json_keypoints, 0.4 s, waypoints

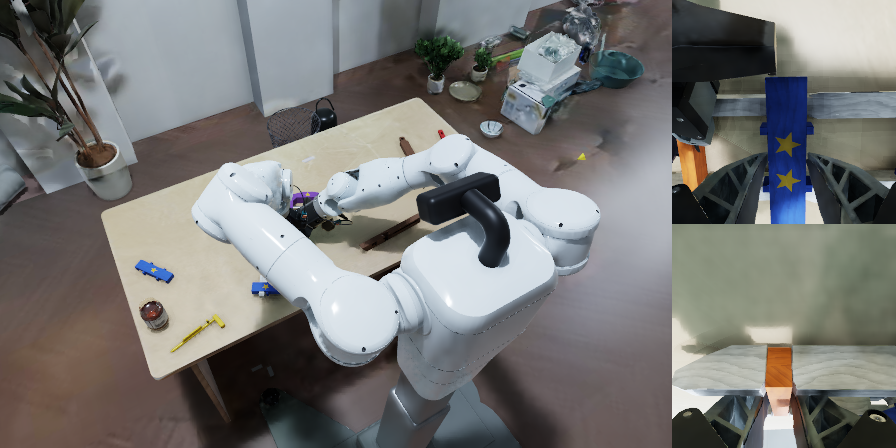R 538 136 19, 32 63 -70, -89 45 0, 12. L 467 177 45, -1 0 -100, -90 44 1, 27. Camera -277 364 1099, 56 -27 -78, -43 -90 0
{"right": {"points": [499.9, 60.2, 103.4, 552.3, 129.3, 19.0, 524.0, 143.5, 18.9]}, "left": {"points": [467.5, 176.1, 165.4, 445.8, 186.8, 45.6, 487.7, 166.4, 45.2]}}

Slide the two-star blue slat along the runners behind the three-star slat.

{"right": {"points": [499.0, 60.8, 103.5, 546.1, 132.6, 19.0, 528.2, 141.5, 19.0]}, "left": {"points": [467.2, 176.5, 159.8, 457.6, 181.3, 39.9, 475.6, 172.5, 39.8]}}
